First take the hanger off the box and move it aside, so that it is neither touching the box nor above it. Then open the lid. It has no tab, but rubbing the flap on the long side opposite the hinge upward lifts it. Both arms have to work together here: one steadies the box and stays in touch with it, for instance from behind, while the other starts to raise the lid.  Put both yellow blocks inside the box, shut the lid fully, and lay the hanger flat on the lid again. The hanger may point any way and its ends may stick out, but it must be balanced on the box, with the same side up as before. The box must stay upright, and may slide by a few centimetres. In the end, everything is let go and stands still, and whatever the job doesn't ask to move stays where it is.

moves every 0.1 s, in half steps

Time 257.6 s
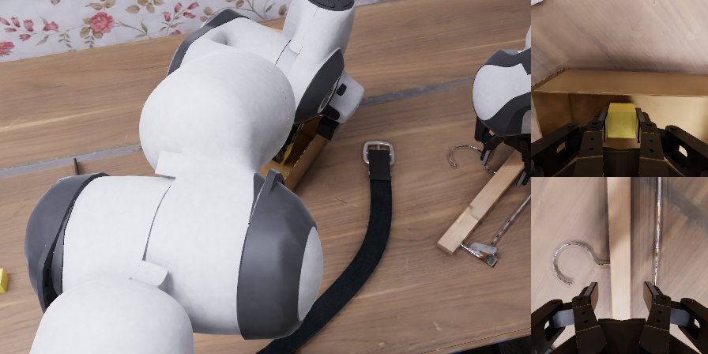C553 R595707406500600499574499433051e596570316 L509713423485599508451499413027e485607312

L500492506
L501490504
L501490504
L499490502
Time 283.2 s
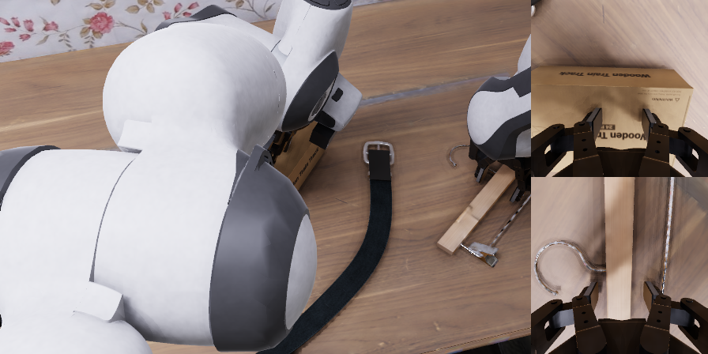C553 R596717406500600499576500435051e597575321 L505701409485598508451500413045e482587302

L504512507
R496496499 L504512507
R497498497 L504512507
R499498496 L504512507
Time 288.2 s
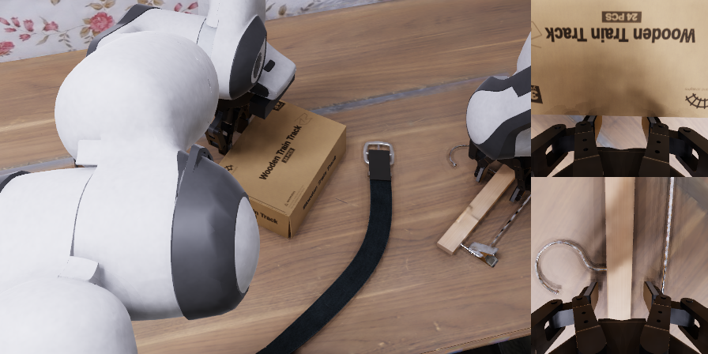C553 R595716406500600499576499435051e597575321 L489708423497600501451500413045e473603311

L501504502
L501502504
L501502504
L500502506
L500502506
L500502506
L500502506
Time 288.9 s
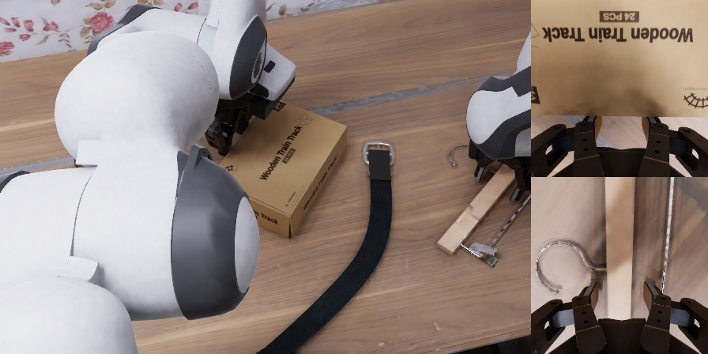C553 R595716406500600499576499435051e597575321 L489708423497600501451499413045e473603312

L500502506
L500502506
L500502506
L501504504
L501504504
L501504502
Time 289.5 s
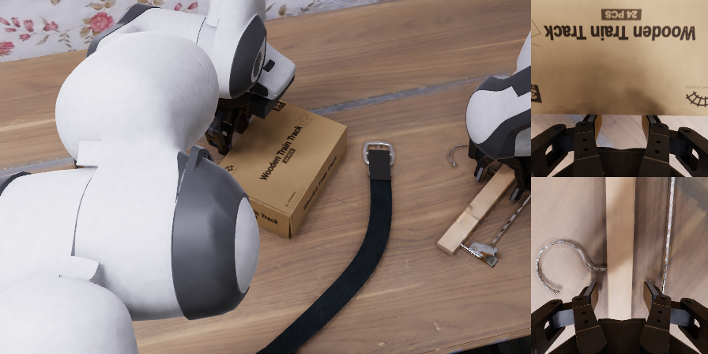C553 R595716406500600499576499435051e597575321 L489708423497600501451499413045e473604312

hold
hold
hold
hold
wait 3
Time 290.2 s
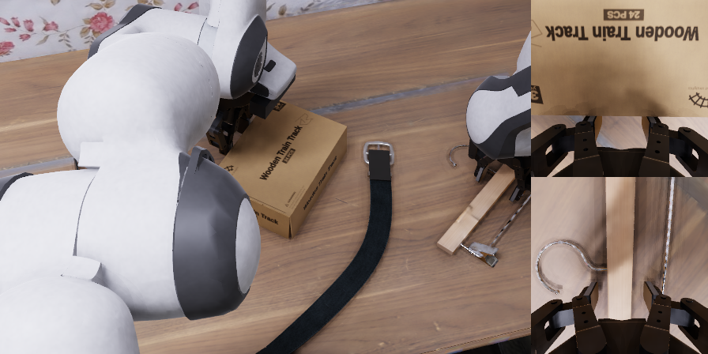C553 R595716406500600499576499435051e597575321 L489708424497600501451499413045e473604312

R500502500500500500460
R500502500500500500460
R500502500500500500460
R500502500500500500461
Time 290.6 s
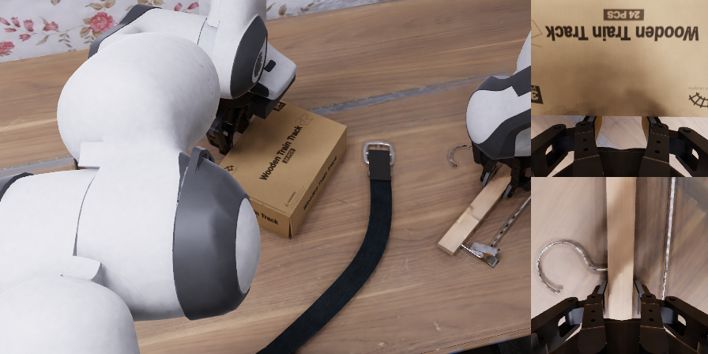C553 R595716406500600499576499435028e597575321 L489708424497600501451499413045e473604312

R500502500500500500471
R500502500500500500473
R500502500500500500473
R500502500500500500473
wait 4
R500474500 L491474502
R500446500500496500490 L486450506
R500400500 L474412511
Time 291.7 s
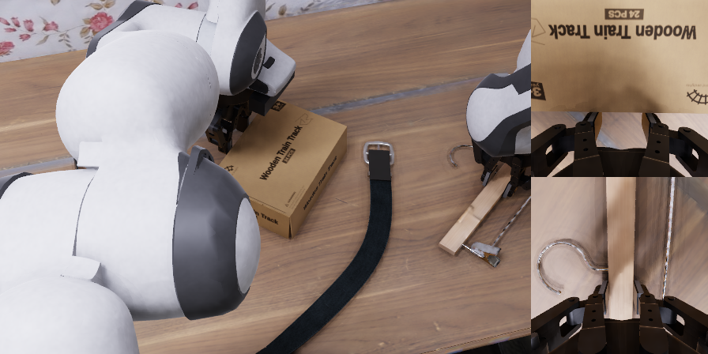C553 R595715406500600498576499435027e597574319 L489706424497600501451499413045e473603312

R500358500502494501490 L465384513
R492342500502492501490 L457382498
R485342496502492499490 L451394482
R458376493502492499490 L438420446501502498508
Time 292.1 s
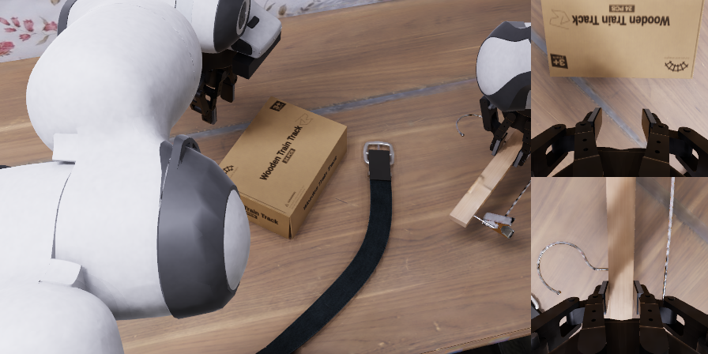C553 R594695407500600499578499437027e595567311 L483689426497600502451500413046e471597308

R436410491502492501490 L428442414500502500508
R398450493502492501490 L413452378498502499512
R369474495500492500490 L405452357500502500507
R341488497500494500490 L400446344502502499512
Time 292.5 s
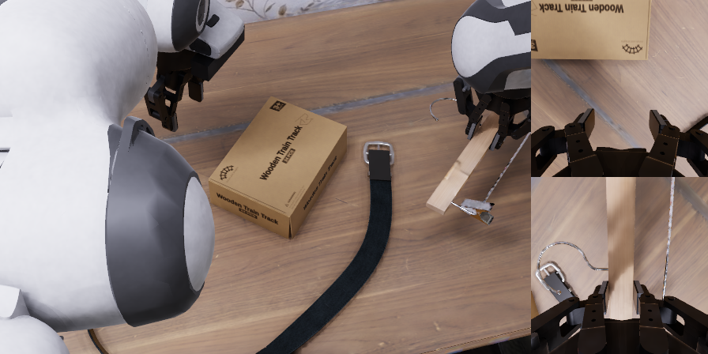C553 R580688407499600499581500442027e592564306 L470682414497600500451498413062e466584299

R327490502501494498490 L400442335502502499507
R323492509501494498490 L403442332504502499511
R326494514501494496490 L405444333504502501507
R331496518501496496490 L415450344504502501510
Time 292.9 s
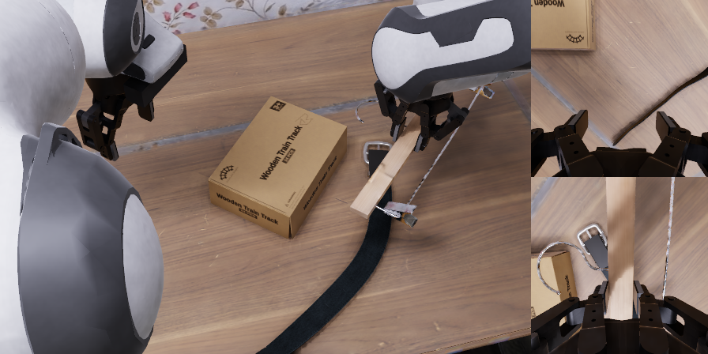C553 R551687406498600499584501446027e585566309 L453674394498600499451498413075e462569283

R335498521502496494490 L424456354504502501506
R336498523502496494490 L438464379506502502507
R335498525502494494490 L450470397506502502500
R344498525502496494490 L466480422506502502500
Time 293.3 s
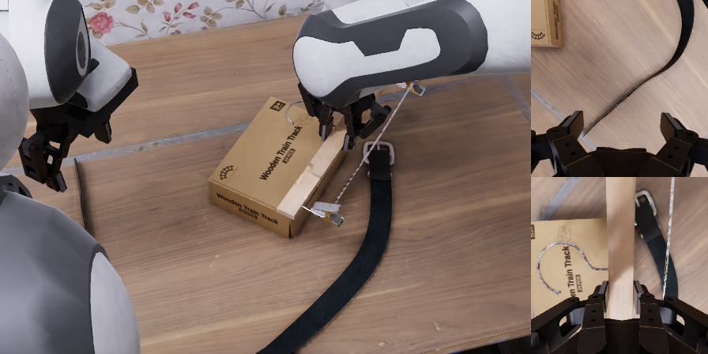C553 R525687406498600498586501449027e578570314 L443667378498600499452498412083e462561270

R354498526504496495490 L475486439506504502500
R379502527504496495490 L488494461506504502500
R399506526504498495490 L496500476506502502500
R435522524 L500502485506502502500
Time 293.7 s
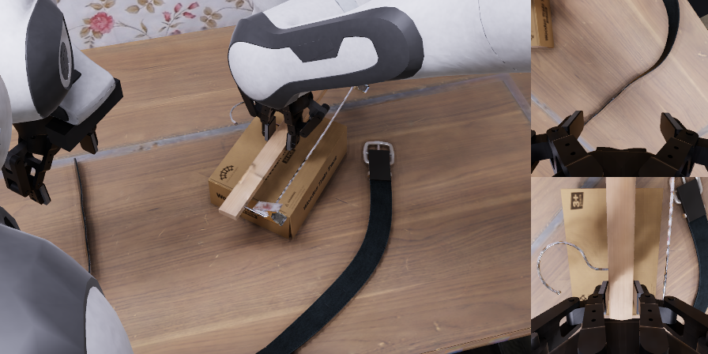C553 R506688407498600498588501452027e571576319 L440666374498600499451498413083e463559265

R463538521 L501504490506502502500
R484546519504502495490 L501504490
R495546517504502495490 L500502492
R497540518505502495490 L501500490
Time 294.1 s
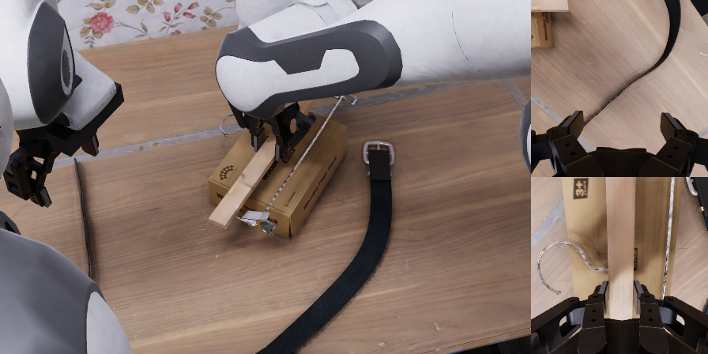C553 R504695408499600496588499452027e568581323 L440666373497600501451499413083e463558264

R495532519507502496490 L500498492
R495528519509502496490 L499498496
R493526519509502496490
R493516517509502496490
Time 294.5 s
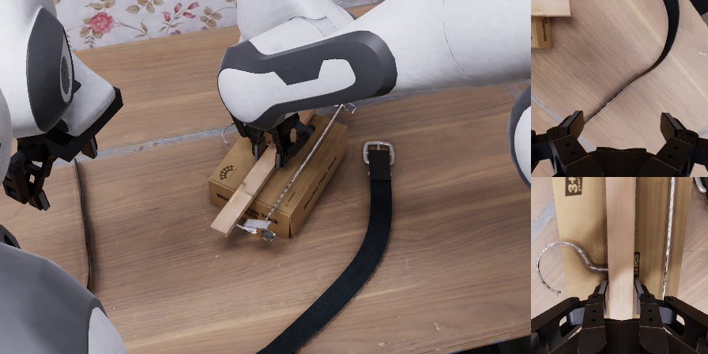C553 R504700408499600495588499452027e568583325 L440666372497600502450500413083e463558262

R493508517509502496490
R493502517509500496490 L501502502
R494500515509500496490 L501502502
R494500515509500496490
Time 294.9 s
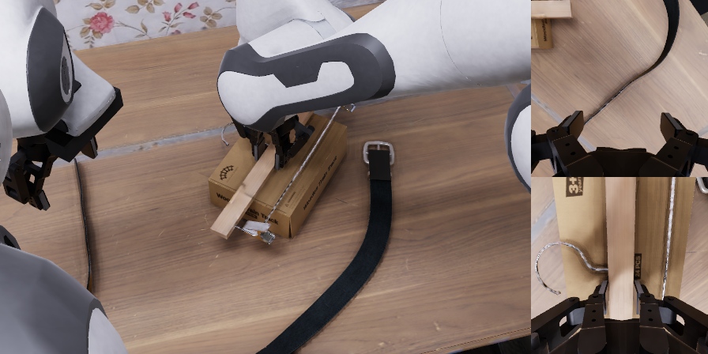C553 R504700408499600496588499452027e567584325 L440666372497600502450500413083e463558262

R494502513509502498490
R497502510507502498490
R500502506
hold
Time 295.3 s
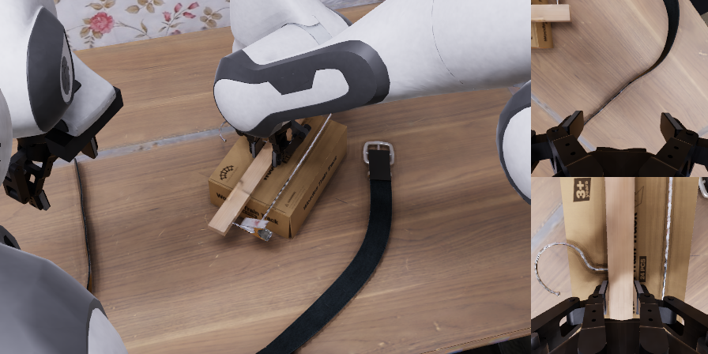C553 R503700410501600499587499451027e566584325 L440666372497600502450500413083e463558262

hold
hold
hold
hold
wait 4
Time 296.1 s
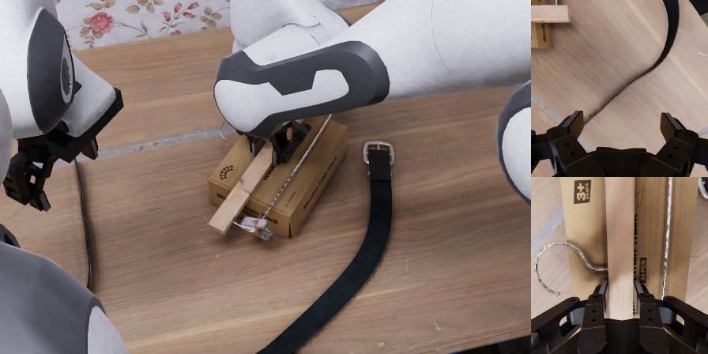C553 R503700410500600500587500451027e566584325 L440666372497600502450500413083e463558262

hold
L499498504
L499498504
L499498504
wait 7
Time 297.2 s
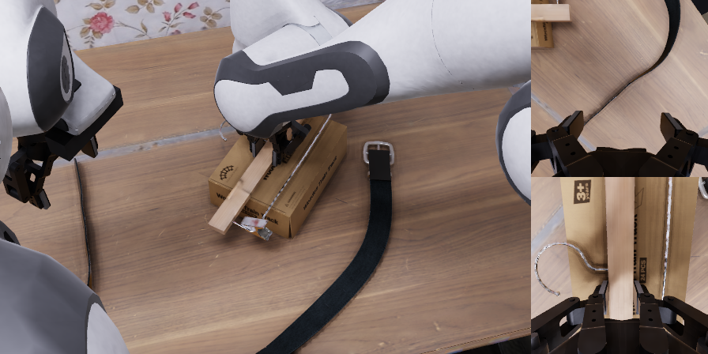C553 R503700410500600500587500451027e566584325 L440666373497600502450500413083e463558263

R501500498499500502521
R502500499499500502521
R502500499499500502521
R499498498499498502514
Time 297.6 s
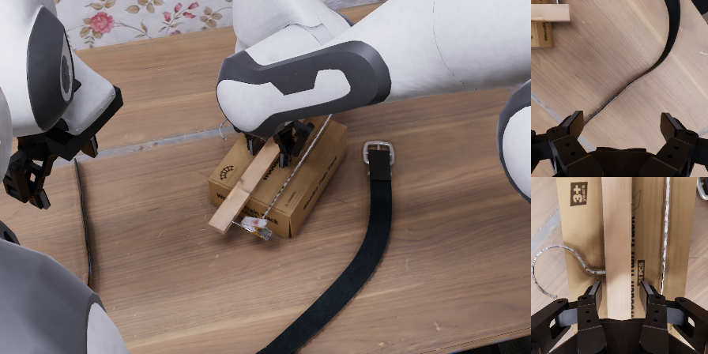C553 R504701410501600500587499450045e566584325 L440666373497600502450500413083e463558263

R495496496499498502505
R491494495
R491494495
R493494494
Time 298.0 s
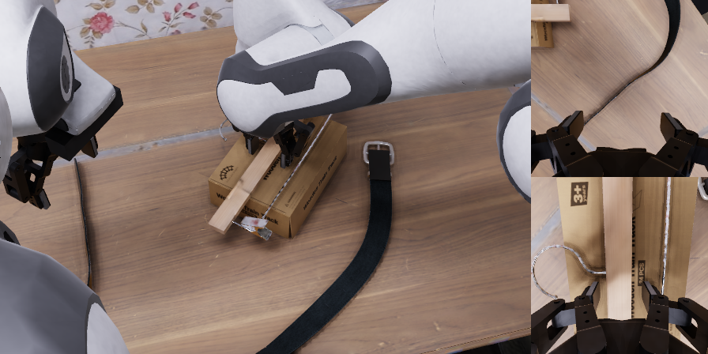C553 R503701410500600500587500451048e567584325 L440666373497600502450500413083e463558263

R495496495
R499496498
R501496498
R502496499
R502470499
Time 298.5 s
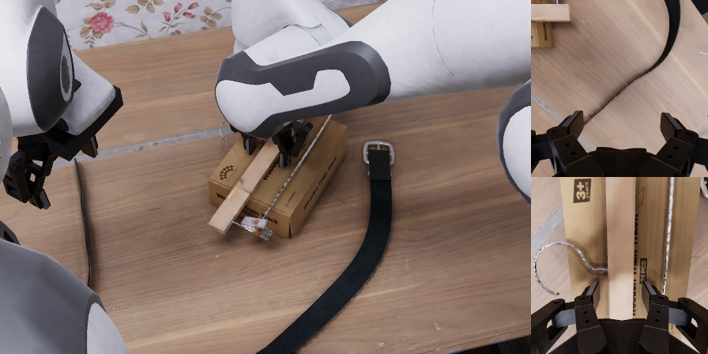C553 R503701410500600500587500452048e567584325 L440666373497600502450500413083e463558263

R502444499
R507402490498500499506
R513368477496502499506
R524356457496502499520
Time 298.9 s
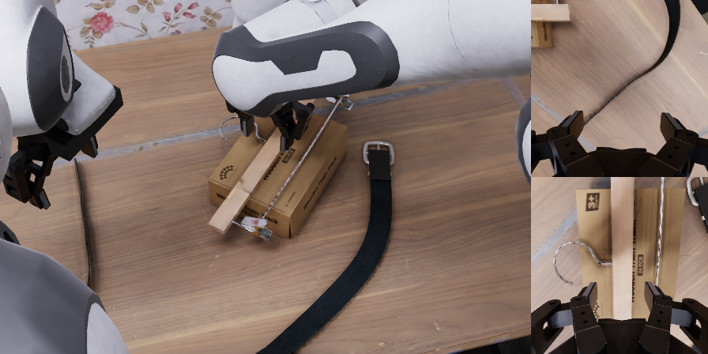C553 R503688411499600501587501451055e568579321 L440666372497600502450500413083e463558263

R534358443496500499516
R541382435497500497524
R543406433495500496515
R537436442495502496515
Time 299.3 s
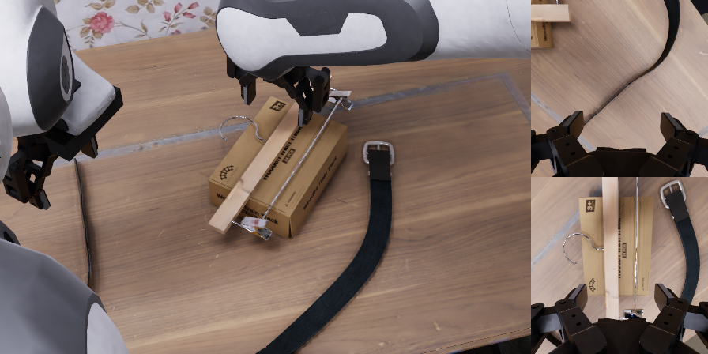C553 R506670405500600502588501452078e572569311 L440666372497600502450500413083e463558263

R530456452494502498510
R520478466
R513490475494500500500
R509498482494500498500
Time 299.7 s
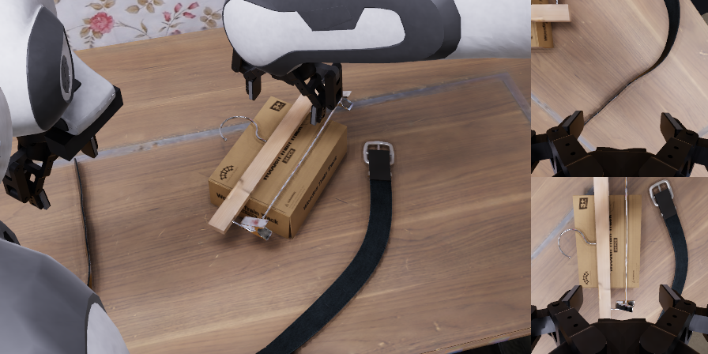C553 R509665401500600502588501452085e574566306 L440666372497600502450500413083e463558263

R506500487
R505500489
R505498491
R504496493
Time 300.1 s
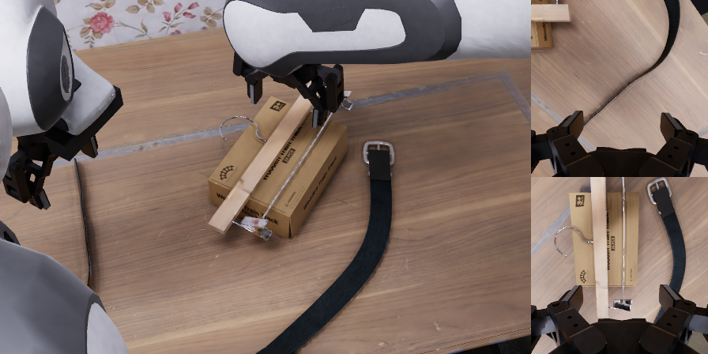C553 R509666400501600500588500452085e574566306 L440666372497600502450500413083e463558263

R504496495
R501496498
hold
hold
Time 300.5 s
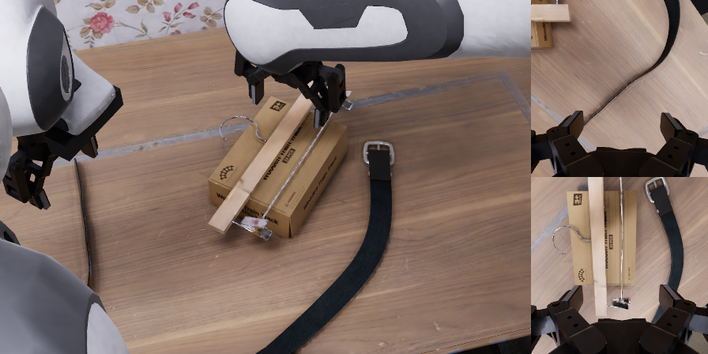C553 R510665399501600500587499451085e574565305 L440666372497600502450500413083e463558263

hold
hold
hold
hold
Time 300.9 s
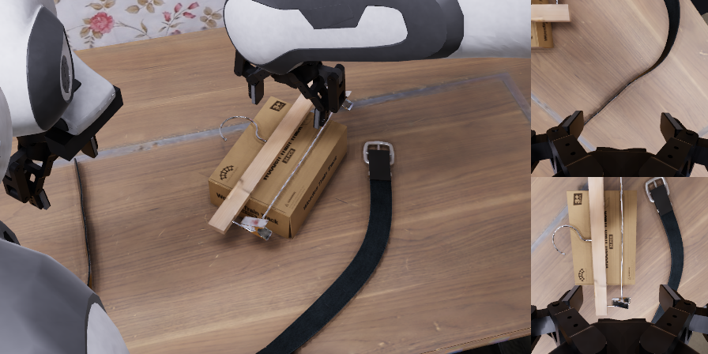C553 R510665399501600500587499451085e574565305 L440666372497600502450500413083e463558263

hold
hold
hold
hold
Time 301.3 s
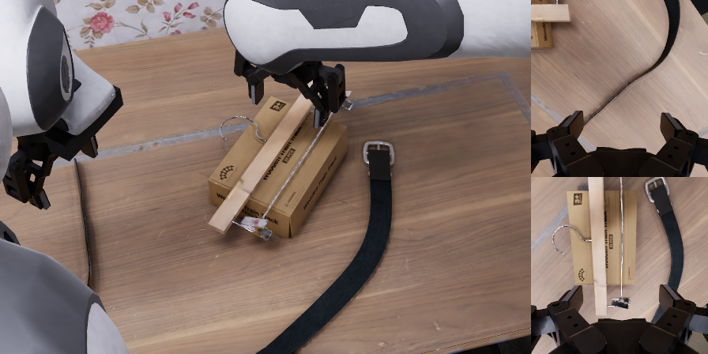C553 R510665399501600500587499451085e574565305 L440666372497600502450500413083e463558263

hold
hold
hold
hold
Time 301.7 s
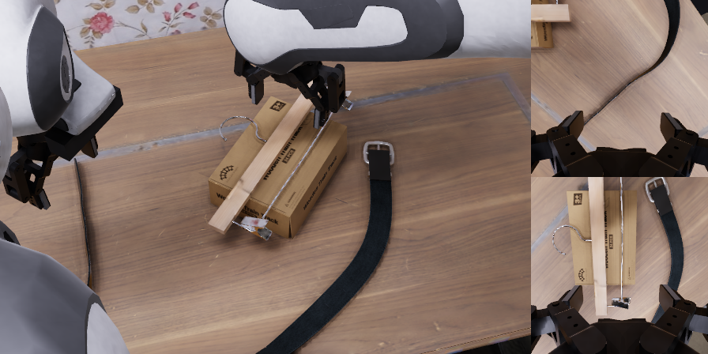C553 R510665399501600500587499451085e574565305 L440666372497600502450500413083e463558263

done
